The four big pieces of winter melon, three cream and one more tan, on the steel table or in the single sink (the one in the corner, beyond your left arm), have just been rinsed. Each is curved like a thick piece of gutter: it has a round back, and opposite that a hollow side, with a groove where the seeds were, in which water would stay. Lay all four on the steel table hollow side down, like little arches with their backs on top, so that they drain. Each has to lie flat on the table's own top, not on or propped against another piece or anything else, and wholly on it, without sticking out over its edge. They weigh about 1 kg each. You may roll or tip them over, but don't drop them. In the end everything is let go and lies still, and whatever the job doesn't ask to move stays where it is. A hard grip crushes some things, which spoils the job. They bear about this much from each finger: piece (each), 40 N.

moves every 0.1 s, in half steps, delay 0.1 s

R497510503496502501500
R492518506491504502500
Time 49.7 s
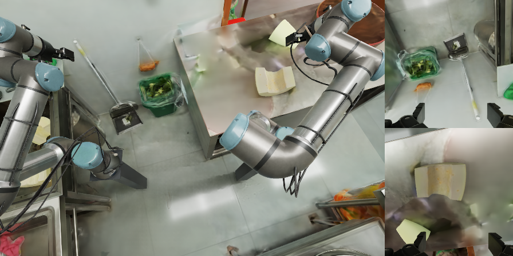C567 R610672423494589545401498489087 L357672399494590544400498492088

R481548516477508502500
R473572526466514504500
R457610540449520497500
R446640550436526494500
R435664560429530480500
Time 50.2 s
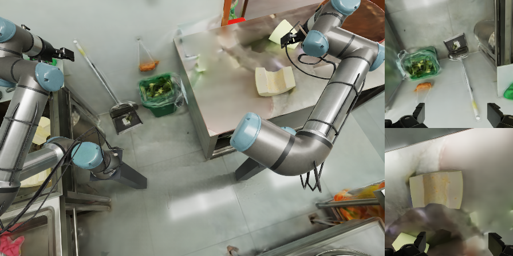C567 R607680425494594533400496495087 L357672399494590544400498492088

R430678565425530468500
R426686570431528453500
R426690572439524441500
R426690572450518429500
R426690572460512422500
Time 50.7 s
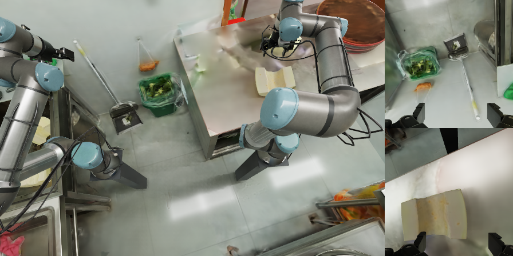C567 R597707435513599495401513509087 L357672399494590544400498492088

R431672567475506421500
R438656563484500426500
R450620549493498440500
R461592538497496454500
R475558525500496469500
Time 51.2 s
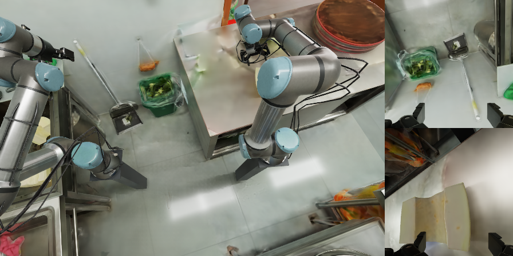C567 R588731444548586481414550508087 L357672399494590544400498492088

R486534515501496482500
R492518508501498490500
R495508505
R497504503
R497502503
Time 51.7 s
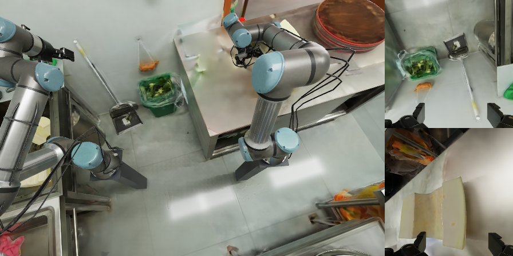C567 R585737447557580481419559507087 L357672399494590544400498492088

hold
hold
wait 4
R509510496
R516520494
R536548489
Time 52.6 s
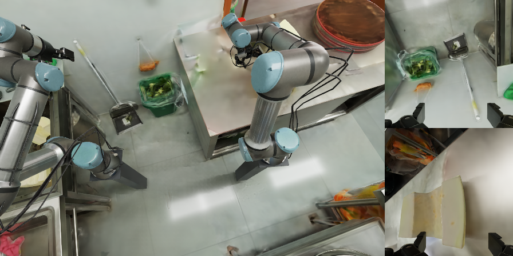C567 R585737447557580481420559507087 L357672399494590544400498492088

R554572483
R570596479
R581614475
R583616474
R582614471
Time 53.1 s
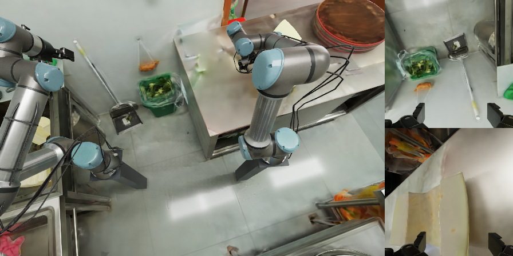C567 R593748445557580481419559507087 L357672399494590544400498492088

R568594476
R554574481
R536548487500500502460
R521528491500500502460
R512514495500500500460
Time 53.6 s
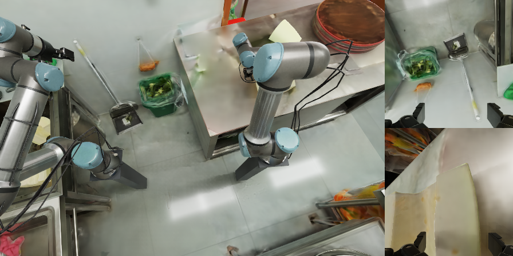C567 R602761442557580481419559507087 L357672399494590544400498492088

R505506497
R502502499500500500460
R500502498500500500460
R500502498500500500460
R500502498500500500460
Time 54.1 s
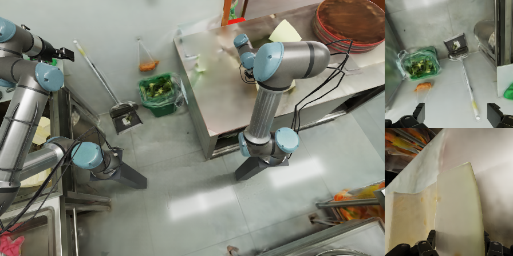C567 R603762442557580482419559507062 L357672399494590544400498492088

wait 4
R503494497499500504490
R503488497500498506490
R507476496501496521490
R511466497500494531490
R517452496502492550490
R522440495503490563490
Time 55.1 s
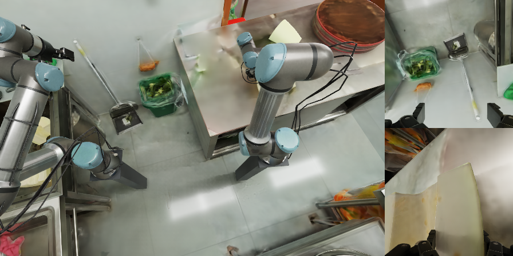C567 R604760441551584482415553506062 L357672399494590544400498492088

R524424494503486577490
R526412494502484587490
R529402493500484595490
R529394493499482599490
R531392493497484600490
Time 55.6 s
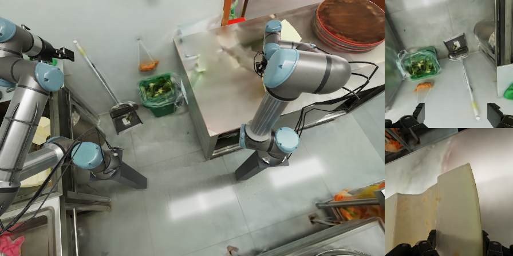C567 R607750440515597483401515499061 L357672399494590544400498492088

R531390493496484602490
R533394494495484602490
R533396494493484601490
R533406494491484601490
R533412494489486600490
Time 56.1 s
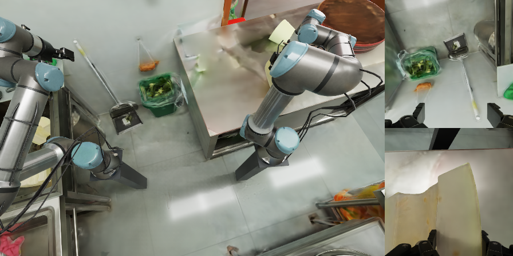C567 R612734438460589477410457490060 L357672399494590544400498492088

R535424492487486600490
R535434492483486599490
R537448493480486600490
R537458491479486600490
R537476491477486599490
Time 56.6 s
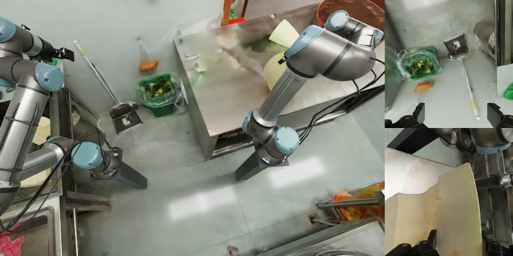C567 R617725437427560467440421490060 L357672399494590544400498492088

R537488491475486599490
R537506491474486594490
R537518491473486590490
R533528492476486578490
R531534493478488569490
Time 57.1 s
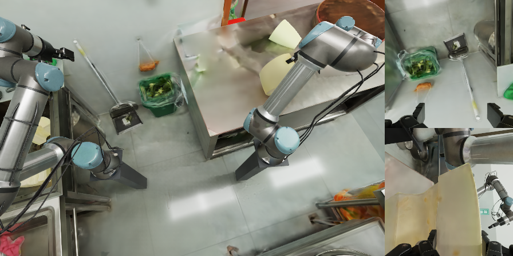C567 R622725435412513455486401499060 L357672399494590544400498492088

R524532496482492553490
R517528496486494540490
R511518497490496524490
R507510498494498515490
R502504499496498507490
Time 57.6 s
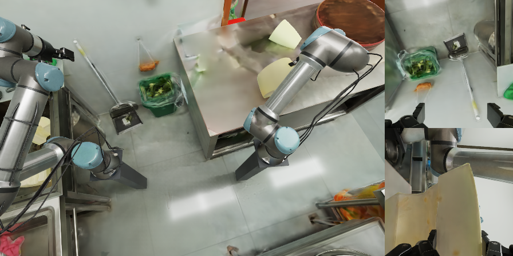C567 R626730435414486452512401507060 L357672399494590544400498492088

hold
hold
R500496500
R500496500
R500496500
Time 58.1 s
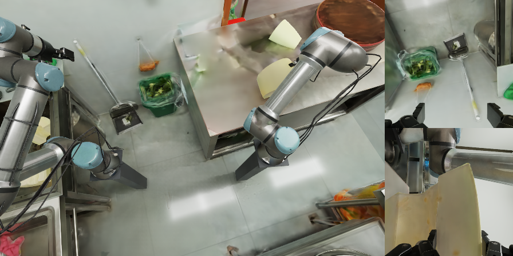C567 R626730434414483451514401508060 L357672399494590544400498492088

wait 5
R500510500
R500522500500500498490
R500532500499500496490
R500542500
R500534500
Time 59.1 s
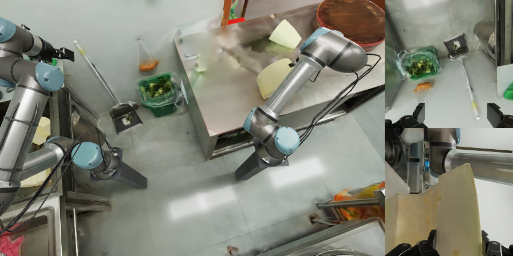C567 R626732434414484451514401508060 L357672399494590544400498492088

R500526500
R504520499500500498514
R510516501500500498506
R511510499507500489515
R509506496511500482515
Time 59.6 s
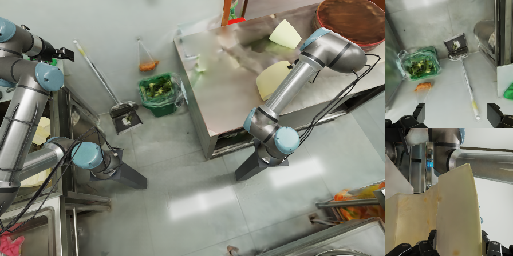C567 R626736434414485451512401509061 L357672399494590544400498492088

R502498492518500471524
R492490490522500464516
R486492488525500457515
R485492488528500454513
R490494491529502450505
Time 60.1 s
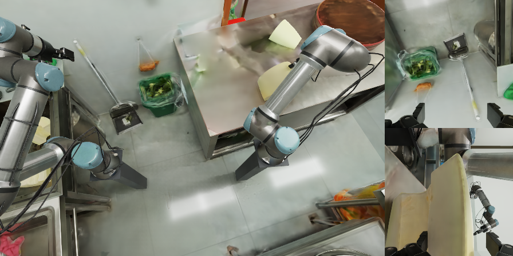C567 R626736433413502450498400500084 L357672399494590544400498492088

R495494495532500448500
R500492498532500446500
R504492501532500446500
R523496508528500454500
R538500512524500463500
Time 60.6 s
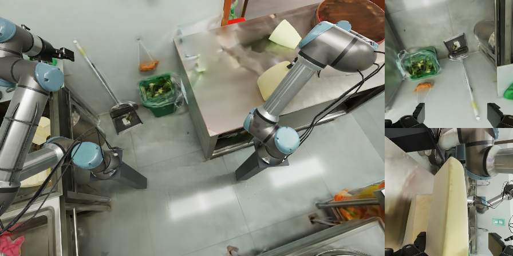C567 R625735432418532453472405485087 L357672399494590544400498492088

R556508516517500475500
R569514520510500484500
R565514519506500491500
R556514516
R538512512
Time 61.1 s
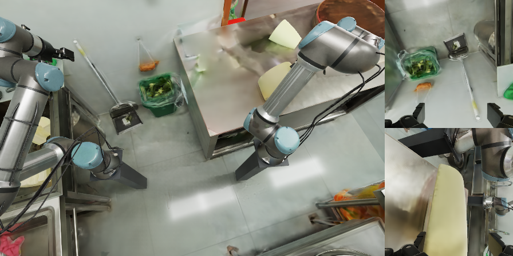C567 R633736435423546456460411477087 L357672399494590544400498492088

R523506508
R514504503
R508502502
R506500501
R504500501
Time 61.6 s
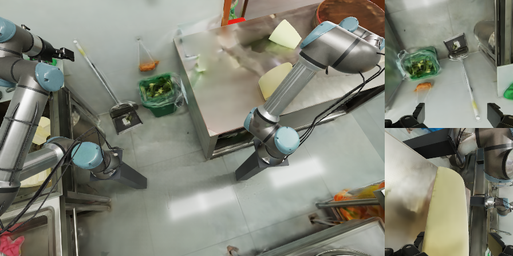C567 R636737436423547456459411477087 L357672399494590544400498492088

hold
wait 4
R500488502 L492508498498496500500
R497476503 L482518497499492498500
R513486507497500503500 L457544491495480495500
R526498513494500507500 L435568487494470492500
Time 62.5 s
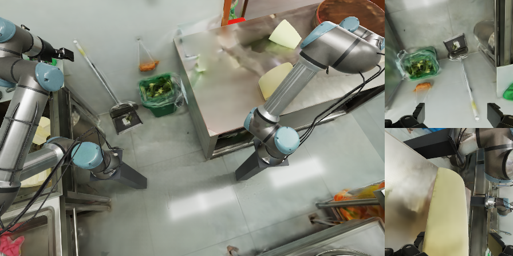C567 R637737436423547456459412477087 L356673399494590543400498490088

R536522513493500511500 L404600481490456489500
R544546513493500513500 L380626477489444487500
R545560511493500513500 L360646472487434484500
R543570509493500513500 L347660469487428484500
R539576508493500513500 L340666465488424482500
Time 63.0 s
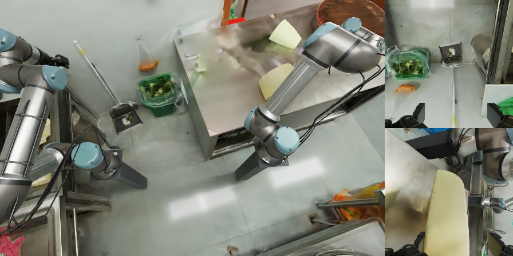C567 R643741438421541455464409480087 L339690396489593536407503464088

R535580507493500513500 L336670464488422482500
R533582507493500511500 L336672464488422482500
R533584508493500511500 L336672464488420482500
R540576514497500503500 L336672462488420481500
R548568521503500497500 L336672462490420481500
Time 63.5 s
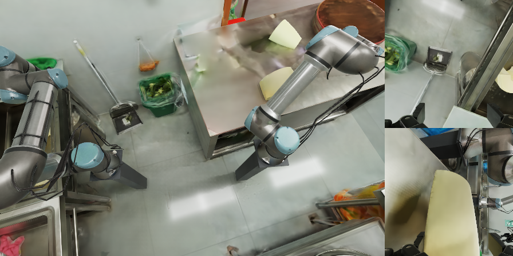C567 R648752439419536454469407482087 L317713392485595526426507433088

R559546528508500485500 L336672462490420481500
R566526533511500480500 L336672462490420481500
R573484539511500480500 L336672462490420483500
R578448543509500482500 L336672464492420483500
R589408525510506484500 L335670466492418483500
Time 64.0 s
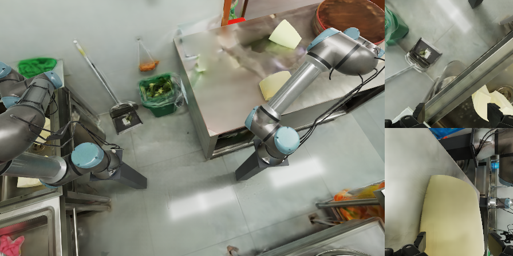C567 R656757444421543455463409479087 L292739387486598514461508408088

R600376505510512486500 L337672466492418483500
R611360469512522485500 L337672466492418483500
R621348438515530483500 L337672466492418482500
R625348416515534481500 L337672466494418482500
R628348403516538479500 L339670467494420484500
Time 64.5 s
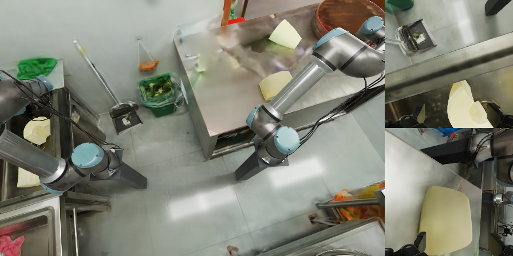C567 R674738442422553466453415477087 L265767382492600504508505400088

R615364406516536479500 L353656469494426484500
R603378413513534481500 L367642472495432486500
R579404432510526484500 L396612478497448489500
R559428447507520489500 L422586482496460491500
R538452466504512493500 L452556488497474495500
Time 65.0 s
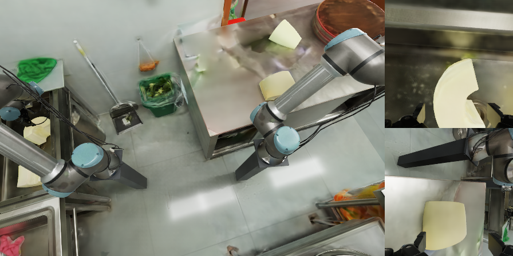C567 R689721430423561482442421480087 L247786378498600500539501408088

R521470481503508497500 L471534493499484498500
R511484490 L485518496499492498500
R505492495 L492510498
R500496498 L496504499
hold
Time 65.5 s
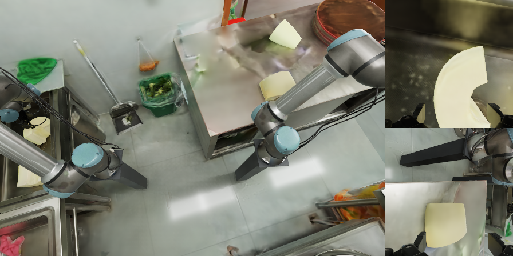C567 R693716427424563486439423481087 L242791377499600499547499412088

hold
hold
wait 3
L500512502
L497524503
L497552505501500502500
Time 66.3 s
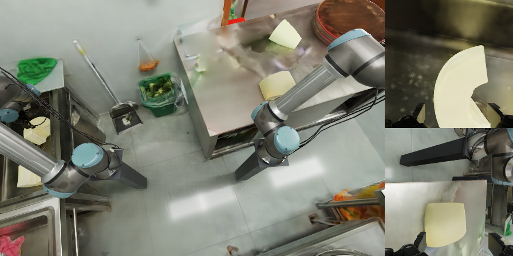C567 R693716427424563487439423481087 L242792377500600499548499412088

L495576505
L497578505
L500572502
L500552500500500500460
L502532500500500500460
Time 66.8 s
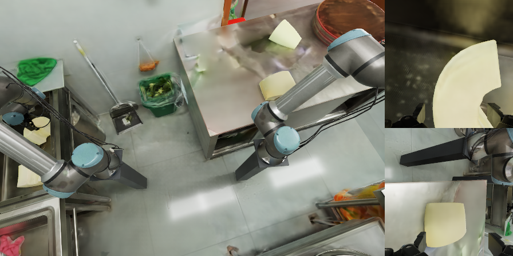C567 R693716427424563487439423481087 L241801378499600500548500412088

L502516500500500500460
L500506502
L500500502500500500460
L500500502500500500460
L500500502500500500460
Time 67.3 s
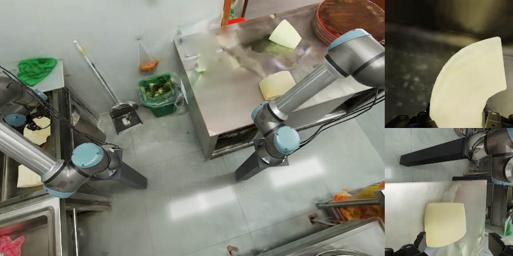C567 R693716427424563487439423481087 L241804377499600499548500412062

L500500502500500500460
L500492502
L500482500
L500458500
L500432500
L500394502
L500366502
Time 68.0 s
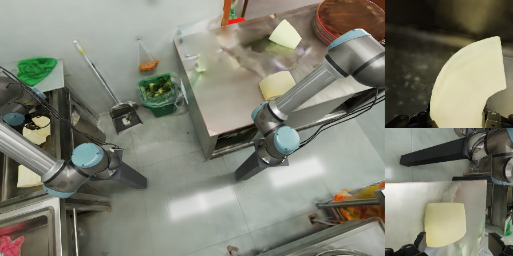C567 R693716427424563487439423481087 L241799377500600499548499412061

L500344502
L500332502
L497340503
L497354503
L499384504
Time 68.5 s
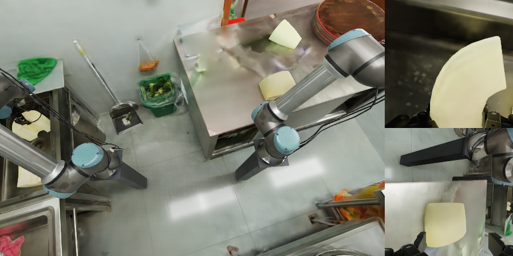C567 R693716427424563487439423481087 L241780377500600499548499412061

L500410502
L500440502
L500462502
L497476503
L497484503
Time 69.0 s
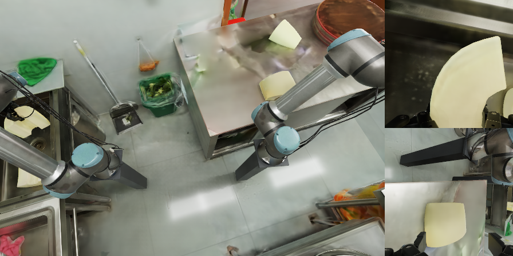C567 R693716427424563487439423481087 L241768377500600499548499412061

L497490503
L499494504
hold
hold
hold
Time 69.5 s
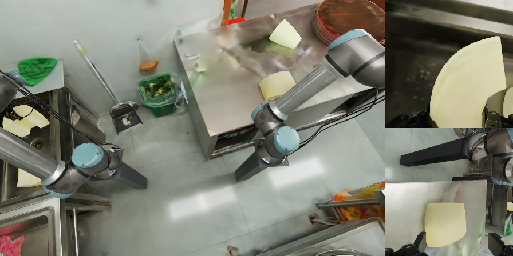C567 R693716427424563487439423481087 L241766378499600499548500412061

hold
L499504498
L500504498
L500494498
L500484498
L500456498
L500428498
L498384500
L500354500
L510338511
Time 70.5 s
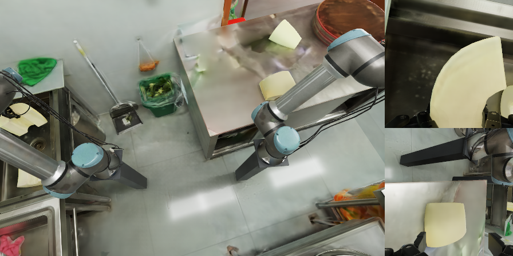C567 R693716427424563487439423481087 L241758378499600499548500412061

L522334520500502500490
L550366548
L576398573500504500490
L608434604500506500490
L633462627500506500490
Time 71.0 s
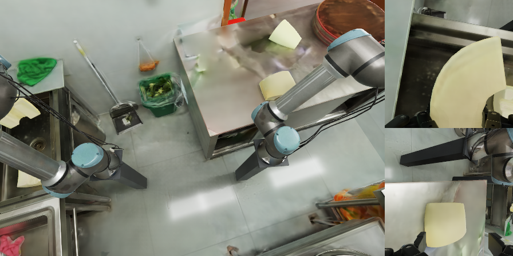C567 R693716427424563487439423481087 L246737383499600499547500412061

L651478644500506500490
L663490651
L671494655500506500490
L677498657
L678498657500506500490
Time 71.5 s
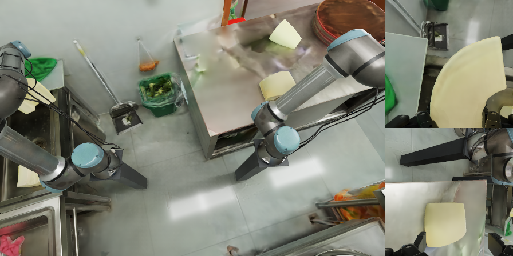C567 R693716427424563487439423481087 L270734407499600499544500410061

L681498656
L683498654500506500490
L686498651
L689498648
L692500646500504500490
